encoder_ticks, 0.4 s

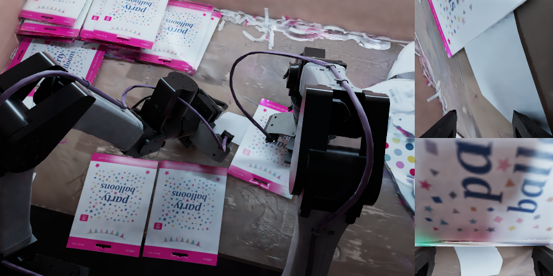R joints 6 121 80 -53 15 -73, 364 -238 14, -5 -27 -96, 98 -19 0, 79. L joints -31 115 48 30 4 95, 399 -24 29, 64 -47 -61, -48 38 -79, 46. Camera -78 -127 833, 46 12 -88, 25 -97 0
2112,3429,2957,1444,2218,1217,79,1693,3358,2592,2386,2094,3125,46

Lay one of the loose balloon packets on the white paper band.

2110,3423,2961,1438,2192,1212,80,1693,3358,2592,2386,2094,3125,46
